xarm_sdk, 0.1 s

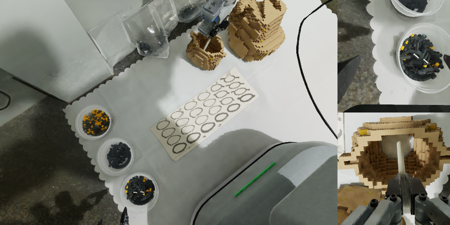R 515 -247 145, 3 -7 -100, 96 26 1, 8. L 201 425 122, 50 -33 -80, -14 -94 30, 101. Camera 244 164 790, 18 -13 -97, -60 -80 0
right.set_servo_cartesian([514.7, -246.9, 145.2, 179.5, 4.5, 105.3])
right.set_gripper_position(65)
left.set_servo_cartesian([200.9, 425.1, 121.9, 159.5, -31.2, 2.7])
left.set_gripper_position(848)

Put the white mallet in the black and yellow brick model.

right.set_servo_cartesian([509.7, -245.6, 122.4, 180.1, 6.4, 104.7])
right.set_gripper_position(0)
left.set_servo_cartesian([201.1, 425.1, 122.0, 159.5, -31.3, 2.7])
left.set_gripper_position(850)
